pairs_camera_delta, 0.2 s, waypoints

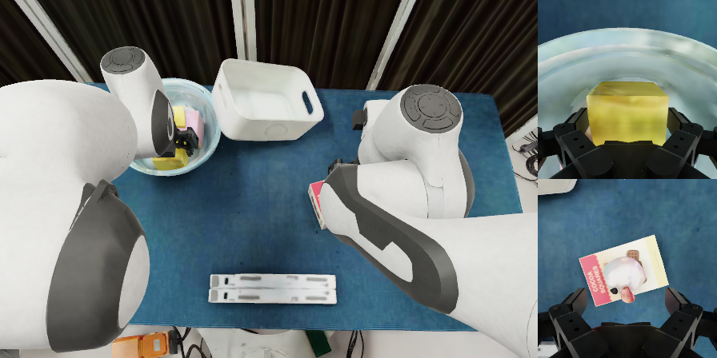R 184 3 751, 0 26 97, 100 1 0, 85. L -234 -63 903, -1 39 92, -100 2 -2, 85. Camera 859, 1 -38 -92

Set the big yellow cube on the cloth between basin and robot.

R: position x=+0 y=+0 z=+0 grip=-1 | L: rotation rx=+0.0 ry=+0.1 rz=+0.0 grip=-40
